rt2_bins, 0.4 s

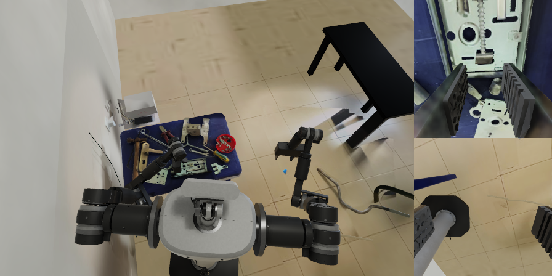R 482 -416 81, -1 3 -100, 1 -100 -3, 80. L 395 188 60, 0 1 -100, -99 -16 0, 29. Camera -171 3 1401, 49 2 -87, 7 -100 2

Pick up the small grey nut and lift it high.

0 128 128 128 128 128 128 0 126 133 127 131 128 119 164
